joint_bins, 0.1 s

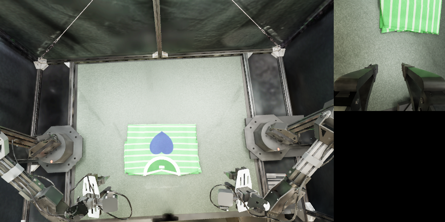R joints 55 -9 36 -30 70 66, -157 -237 123, 31 33 -89, 94 0 33, 38. L joints -54 -8 37 32 68 -63, -148 225 126, 30 -37 -88, 95 1 32, 38. Camera -66 -8 996, 21 -1 -98, -5 -100 0

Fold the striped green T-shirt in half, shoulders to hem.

128 128 128 128 128 128 166 128 128 128 128 128 128 168
